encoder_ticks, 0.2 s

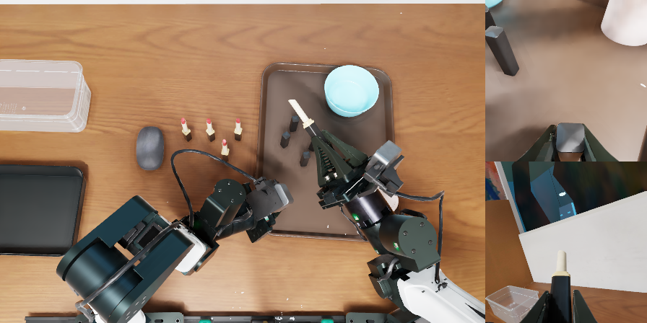R joints 27 65 10 74 -10 22, 281 -79 286, 76 57 29, 64 -70 -30, 14. L joints -42 104 22 51 22 11, 246 -39 44, 37 -79 -48, -90 -43 1, 14. Camera 26 42 908, 34 0 -94, 0 -100 0
2358,2789,2157,2885,1931,2294,14,1573,3236,2294,2633,2295,2172,14

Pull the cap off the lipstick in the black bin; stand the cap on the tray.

2358,2789,2157,2885,1931,2294,0,1574,3237,2292,2640,2298,2169,36
